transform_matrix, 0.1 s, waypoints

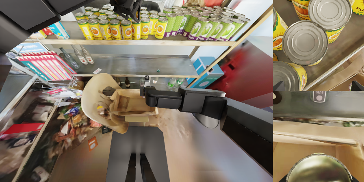R 521 -49 -280, 55 1 -84, 4 -100 1, 53. L 693 47 103, 47 -34 -81, -58 -81 0, 64. Base. Camera 217 25 246, 49 0 -87, 1 -100 1
right matrix: 0.836 0.040 0.548 0.521 0.040 -0.999 0.013 -0.049 0.548 0.011 -0.837 -0.280; gripper: 0.053
left matrix: 0.661 -0.583 0.474 0.693 -0.472 -0.813 -0.342 0.047 0.584 0.003 -0.812 0.103; gripper: 0.064
base: 0.000 0.000 0.000

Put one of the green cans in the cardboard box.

right matrix: 0.843 0.053 0.535 0.520 0.046 -0.999 0.027 -0.049 0.536 0.002 -0.844 -0.294; gripper: 0.012
left matrix: 0.658 -0.581 0.479 0.695 -0.471 -0.814 -0.341 0.047 0.588 -0.001 -0.809 0.103
